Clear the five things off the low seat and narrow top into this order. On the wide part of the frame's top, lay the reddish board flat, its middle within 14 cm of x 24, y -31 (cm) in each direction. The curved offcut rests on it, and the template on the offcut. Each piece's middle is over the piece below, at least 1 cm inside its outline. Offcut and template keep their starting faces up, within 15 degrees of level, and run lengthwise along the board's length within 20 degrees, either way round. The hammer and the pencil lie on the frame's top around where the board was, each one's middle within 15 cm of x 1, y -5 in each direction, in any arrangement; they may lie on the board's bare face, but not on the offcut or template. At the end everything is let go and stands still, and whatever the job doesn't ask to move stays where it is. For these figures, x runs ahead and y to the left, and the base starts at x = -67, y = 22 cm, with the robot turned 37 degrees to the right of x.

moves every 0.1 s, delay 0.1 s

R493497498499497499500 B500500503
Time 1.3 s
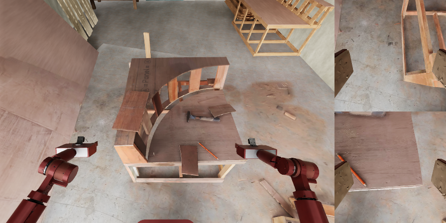C551 R601691345501576565600500499074e604639225 L399690347500574567600499501074e393639226 E500551

R484497493497494499500 L502500501
R469492490495487497500 L503500501
R456487486493481495500
R444481483492476494500
R437479481491473493500
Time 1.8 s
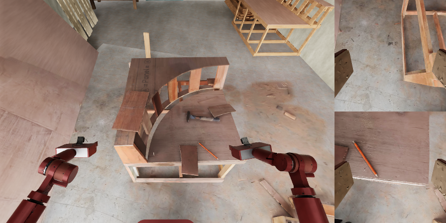C551 R587686341493581559598494521074e604639229 L399690347500574567600499501074e393639226 E500551

R436478481491473493500
R437478481491473493500
R438478481491473493500
R438477481491473493500
R439477481491473493500
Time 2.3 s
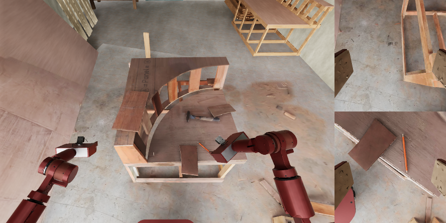C551 R555674332481591537574488566074e597636245 L399690347500574567600499501074e393639226 E500551

R439477481491473493500
R438477481491473493500
R436475480491472492500
R444478482492475493500
R450481484493478494500
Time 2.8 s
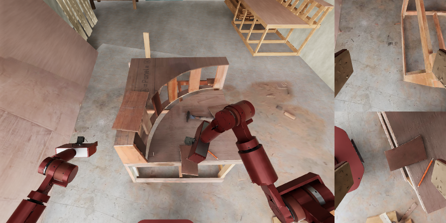C551 R524662323482598512532494594074e578624266 L399690347500574567600499501074e393639226 E500551

R466487488495485496500
R478491491496491498500
R490497494498495499500
R496499496
R499501496
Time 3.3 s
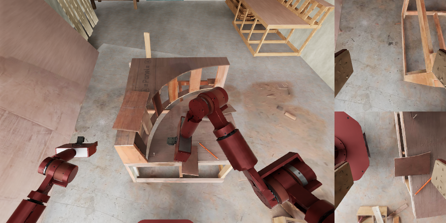C551 R511656320486599503513498599074e567615273 L399690347500574567600499501074e393639226 E500551

R499502496
R499501496
R499501498
R499501498
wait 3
B503499506
B507497512
B510496517
B513495518
B513495520
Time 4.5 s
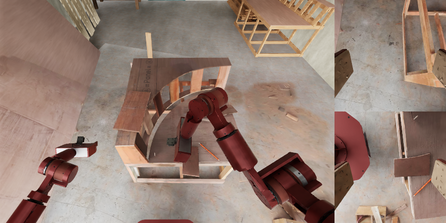C551 R510656319486599503512499599074e567615274 L398690347499574567600499502074e393639226 E500551

B513495520
B513495521
B513494521
B514494521
B514494521
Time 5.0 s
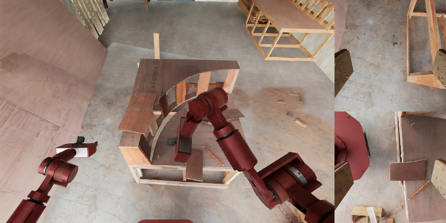C551 R512655322486599503512499599074e569614276 L400689348499574567600499503074e396637228 E500551

B514494521
B514494521
B513494521
B513494520
B513495520
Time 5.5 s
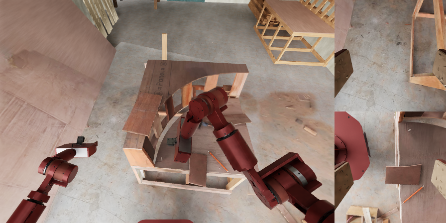C551 R515655318486599503512499599074e572614272 L403689345500574567600499502074e398637224 E500551

B513495520
B513495521
B513494521
B513494521
B514494521
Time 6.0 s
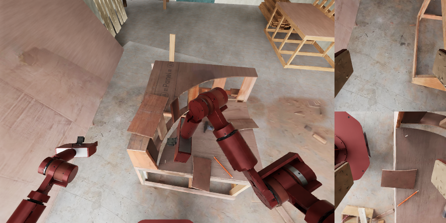C551 R512656320486599503512499599074e568615274 L400690347499574567600499502074e395639226 E500551

B514494521
B514494521
B513494521
B513494520
B513494520
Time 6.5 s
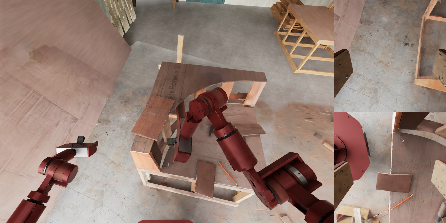C551 R510653320486599503511499599074e567612275 L398686346499574567600499503074e395635225 E500551

B513494520
B513494521
B513494521
B513494521
B513494521
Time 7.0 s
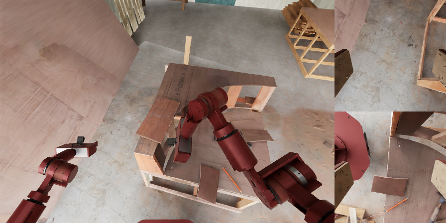C551 R508659323486599503513499599074e564618277 L396693350500574567600499501074e391641230 E500551

B513494521
B513494521
B513494520
B514494521
B513494521
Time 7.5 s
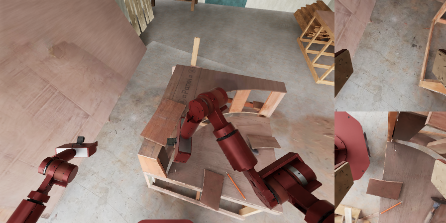C551 R509656323486599503512499599074e566616277 L397690350500574567600499502074e392639229 E500551

B513494520
B513494521
B513494521
B513494521
B513494521
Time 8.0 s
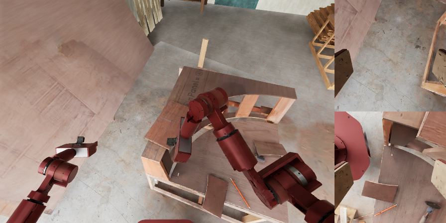C551 R508657325486599503512499599074e565616279 L396690352500574567600499502074e391639232 E500551

B513494521
B513494520
B513494520
B513494520
B513494521
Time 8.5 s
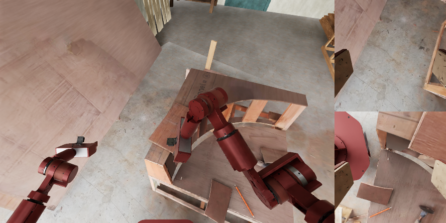C551 R507652322486599503513499599074e563611276 L395686350500574567600499502074e390635229 E500551

B513494521
B513494521
B513494521
B514494521
B514495521
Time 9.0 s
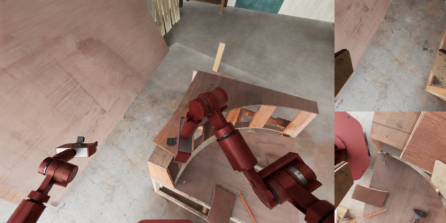C551 R510656320486599503511499599074e567615275 L398690347499574567600499503074e394638226 E500551

B514495520
B514495521
B513495521
B513495521
B513495521
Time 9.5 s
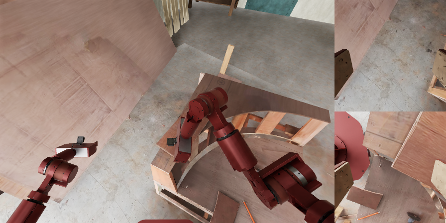C551 R512654318486599503512499599074e569613272 L400687344499574567600499502074e395636224 E500551

B514496520
B514496520
B514496520
B514495521
B514495521
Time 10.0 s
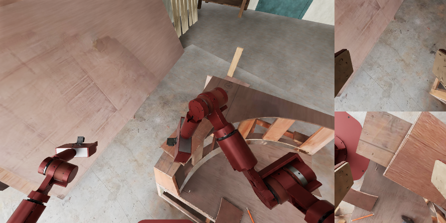C551 R512657319486599503512499599074e569616273 L400691346499574567600499502074e395639225 E500551

B514495521
B514495521
B514495521
B513495521
B513495520
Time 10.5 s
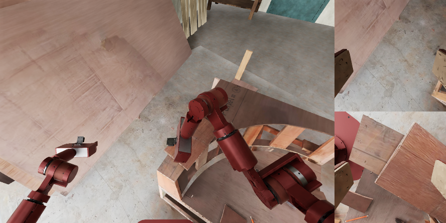C551 R509657321486599503512499599074e566616275 L397690348499574567600499502074e392639227 E500551

B513496521
B514496520
B514496521
B514495521
B514495521
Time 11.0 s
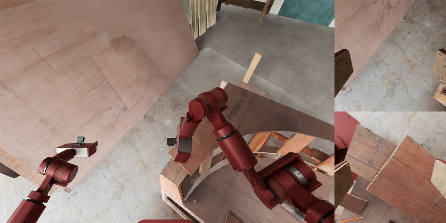C551 R507655320486599503511499599074e564614275 L395688346499574567600499503074e391637225 E500551

B514495521
B514495521
B514495520
B514495520
B514495520
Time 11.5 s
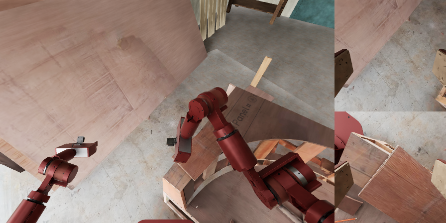C551 R511652322486599503511499599074e568611276 L399685348499574567600499503074e395634227 E500551

B513495521
B513495521
B513495521
B514495521
B514495521
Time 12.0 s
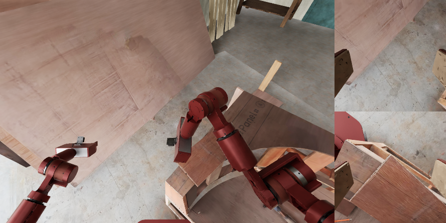C550 R510654324486599503512499599074e567613278 L398687351500574567600499502074e393636231 E500551

B511496515
B507498509
hold
hold
hold
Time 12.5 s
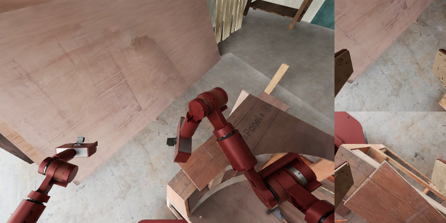C550 R514653323486599503511499599074e571612277 L402686348499574567600499503074e398635228 E498552

hold
hold
E375586
E375586
E417543
E477508
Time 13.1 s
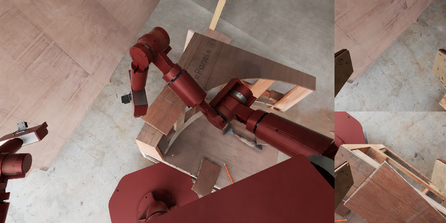C566 R479650319486599498478499597074e548609295 L365684306477574563593499536074e401632191 E479567

hold
hold
R502505500
R504510499
R509522498499501501500
R512531498499502502500
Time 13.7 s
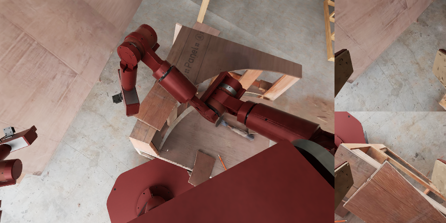C567 R478653313486599496470499595074e549611294 L364684292471574561590499543074e410633180 E475568

R512536498
R511537498500501501500
R507530498
R504523499
R501514499
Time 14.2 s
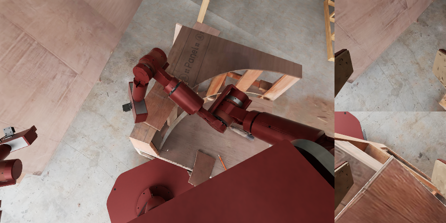C567 R483670312484599496472499596074e558619290 L364684292471574561590499543074e410633180 E475568

R500507500
R500504500
hold
hold
hold
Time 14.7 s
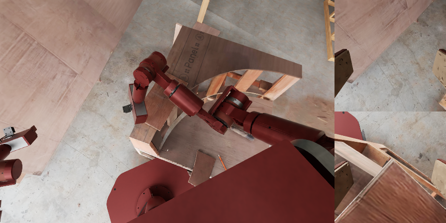C567 R483673312483599496472499596074e559620289 L364684292471574561590499543074e410633180 E475568

hold
R500501500
R500502500
R500502500
hold
R500501500
R500502500
hold
R500501500
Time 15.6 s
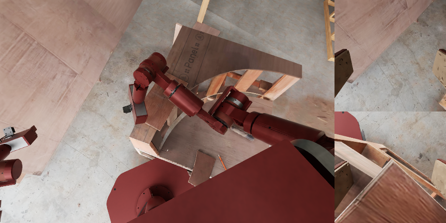C567 R483674312483599496472499596074e559620289 L364684292471574561590499543074e410633180 E475568

R500502500
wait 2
R500502500
R500502500
R500500500
hold
R500500500
R501499500
R501498500
hold
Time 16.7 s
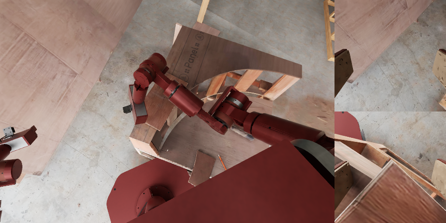C567 R483674312483599496471499596074e559620289 L364684292471574561590499543074e410633180 E475568

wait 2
R501500500
R501499500
R505498503499499500500
R510498506
R516498511499498500500
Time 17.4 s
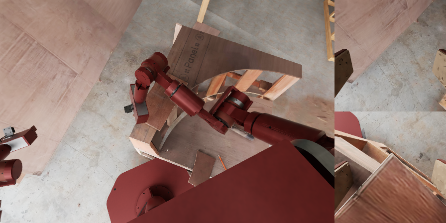C567 R485674313484599496471499596074e560620290 L364684292471574561590499543074e410633180 E475568

R519499515499497500500
R523500520499497500500
R525499523500496500500
R525499524500496500500
R525499524500496500500
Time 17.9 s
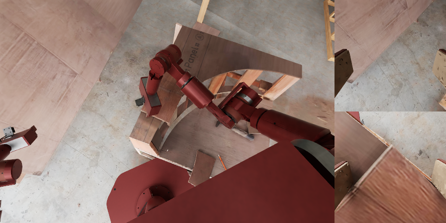C567 R496674322484598493464501593074e568621295 L364684292471574561590499543074e410633180 E475568

R526500524500496500500
R525500524500496500500e513499508
R525499524500497500500e511499507
R525499523500498500500
R525500523500498499500
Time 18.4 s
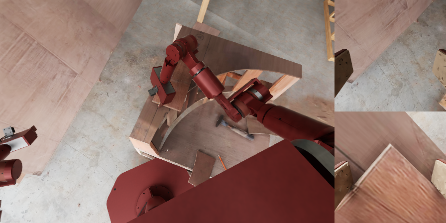C567 R508673335484598492457501590074e575620301 L364684292471574561590499543074e410633180 E475568

R526500524
R525499524
R524499523
R525499524
R525499524
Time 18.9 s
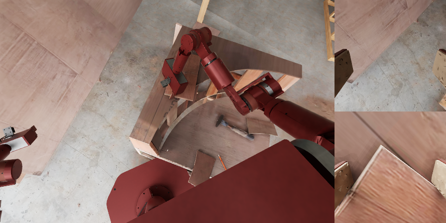C567 R522673347486599491456502590074e583618306 L364684292471574561590499544074e410633180 E475568

R524499524
R524500523e508496506
R522500521e506497504
R520500518
R514499513
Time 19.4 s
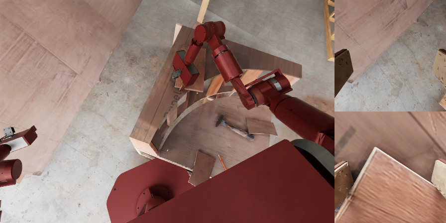C567 R534673359486599491456502590074e587616311 L364684292471574561590499544074e410633180 E475568

R508499508
R503499504
R501500501
R501500500
hold
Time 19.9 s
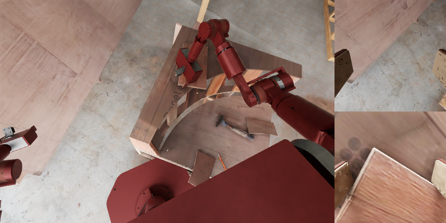C567 R537673362486599491456502590074e589614312 L364684292471574561590499544074e410633180 E475568

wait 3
R499495499
R498491499
R502486494500502500500
R506482490500504500500
R521486484500510498500
R533490479501515497500
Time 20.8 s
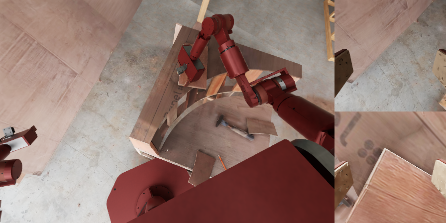C567 R539666359486599493461501592074e592615311 L364684291471574561590499544074e410633180 E475568

R546497474500518497500e531519471
R554502472500520496500e536518466
R556505470500521496500
R556505471500521496500
R554512473500520496500
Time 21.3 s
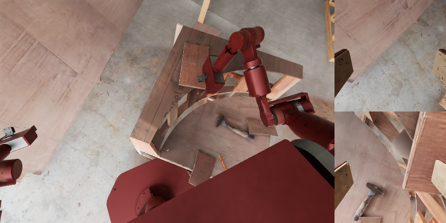C567 R564665346490599498497501600074e609623296 L364684292471574561590499543074e410633180 E475568

R552519475500518496500
R549529479500515497495
R544536483500513497495
R543540484499513497494
R543542484499513498495
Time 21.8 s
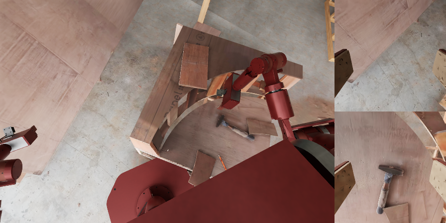C567 R590679335495600501527500596069e627625275 L364684292471574561590499543074e410633180 E475568

R543543484500512498495
R543543484500512497500
R538538486500511498495
R532533488500510498500
R521522492500506499500
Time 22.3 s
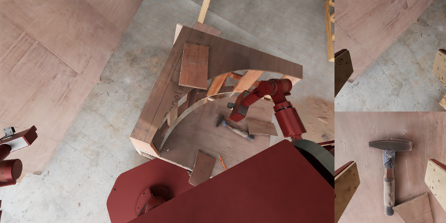C567 R612700329500600502547498588061e635624261 L364684292471574561590499543074e410633180 E475568

R513514494500504499500
R506506498
hold
hold
hold
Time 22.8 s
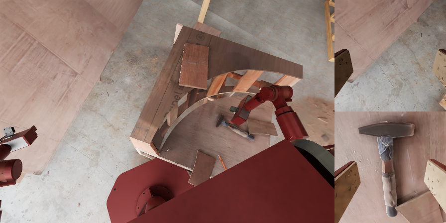C567 R617706327501600502551498586060e636623257 L364684292471574561590499543074e410633180 E475568

R501505498
R503510497
R507523493499499501500
R509534490
R509538490500500500495
R507538491500500500495
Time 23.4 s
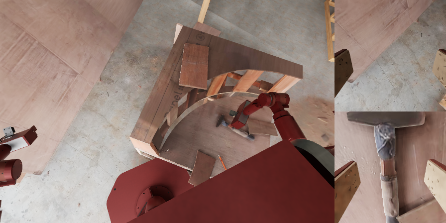C567 R620717324500600502551498586059e635624256 L364684292471574561590499543074e410633180 E475568

R504531494
R502524497
R500515500
R499508500
R500504501
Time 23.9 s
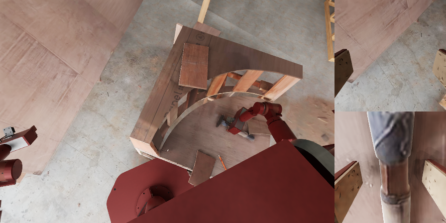C567 R622730321501600501551499586056e631626257 L364684292471574561590499543074e410633180 E475568

R500501500
hold
hold
R499500500500499500460
R500500500500499500460
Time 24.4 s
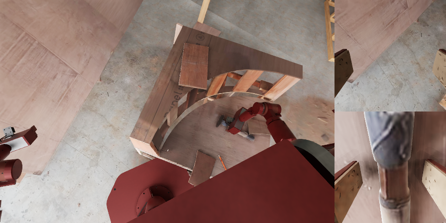C567 R622731322501600501551499586044e631626257 L364684292471574561590499543074e410633180 E475568

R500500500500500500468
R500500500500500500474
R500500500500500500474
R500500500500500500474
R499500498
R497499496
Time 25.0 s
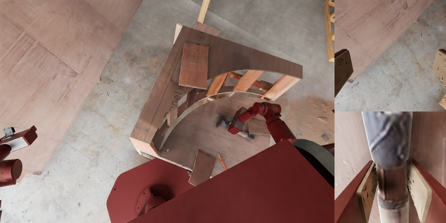C567 R622731322501600501550498586027e631626257 L364684292471574561590499543074e410633180 E475568

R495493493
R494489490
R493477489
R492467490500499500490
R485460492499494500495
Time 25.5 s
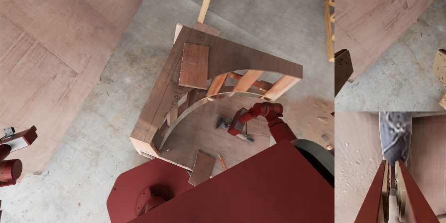C567 R618723318500600502550499587002e633625252 L364684292471574561590499543074e410633180 E475568

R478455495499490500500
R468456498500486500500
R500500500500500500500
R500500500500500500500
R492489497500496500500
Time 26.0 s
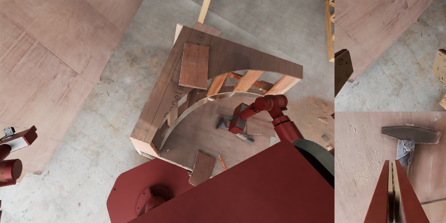C567 R611709316500600501540499592000e636623250 L364684292471574561590499543074e410633180 E475568

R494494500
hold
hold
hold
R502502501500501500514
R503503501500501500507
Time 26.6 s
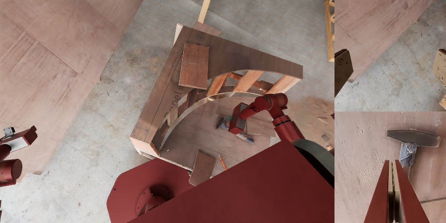C567 R609707316500600501538499593004e636623250 L364684292471574561590499543074e410633180 E475568

R507507502500502500505
R510511502500503500507
R513514503500504499518
R514515504500505499516
R514516504500505500518
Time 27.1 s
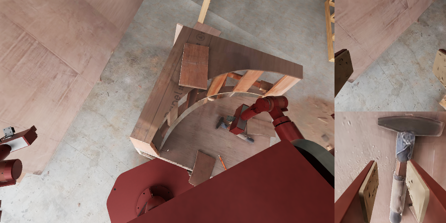C567 R614712316501600501543499590027e636623250 L364684292471574561590499543074e410633180 E475568

R514516503500505500514
R512517503500504500512
R510519503500503500509
R506521502500502500506
R503523501
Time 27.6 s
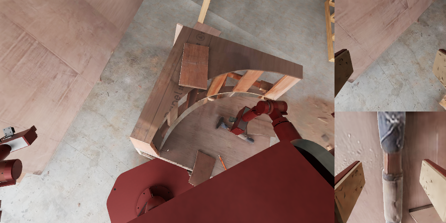C567 R621722318501600500550499587052e635624252 L364684292471574561590499544074e410633180 E475568

R501521501
R500517501
R499511501
R499506501
R499503500
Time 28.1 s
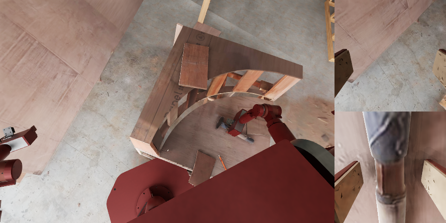C567 R622730318501600500550499586054e632625255 L364684292471574561590499544074e410633180 E475568

R500501500
hold
hold
R498500501500500500489
R496500502500500500489
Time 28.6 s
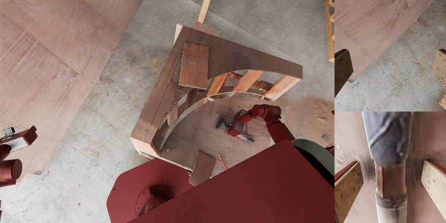C567 R622731318501600500550499587051e631626255 L364684291471574561590499544074e410633180 E475568

R497500502500500500460
R499500501500501500460
R500500500500501500474
R500500500500500500474
R500500500500500500474
